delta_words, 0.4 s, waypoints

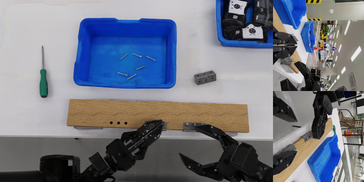R 100 756 87, -73 50 47, 54 0 84, 80. L 23 740 131, 79 0 61, 61 -2 -79, 3. Camera 854, -5 95 30, 100 5 0

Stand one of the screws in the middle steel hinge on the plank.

R right 0 close 1 L right 3 down 10 away 2 cw 1 tipleft 1 close 3
